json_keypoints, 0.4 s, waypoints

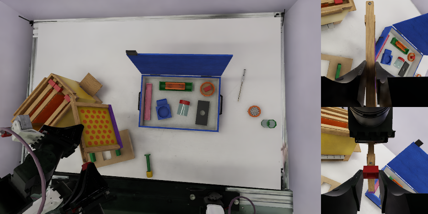R 173 81 346, 87 50 -6, 46 -75 47, 25. L 286 134 318, 75 6 -66, 47 -75 46, 14. Camera 327 -194 896, 5 13 -99, 4 -99 -13
{"right": {"points": [68.6, 21.4, 353.0, 162.2, 97.9, 335.6, 183.0, 63.9, 357.1]}, "left": {"points": [196.5, 127.3, 397.2, 294.1, 121.6, 325.6, 278.3, 147.0, 310.0]}}

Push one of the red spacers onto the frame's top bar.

{"right": {"points": [67.8, 21.7, 354.8, 166.9, 89.1, 343.4, 176.2, 74.1, 352.7]}, "left": {"points": [196.4, 127.2, 397.2, 290.7, 126.4, 322.3, 281.3, 141.5, 313.0]}}
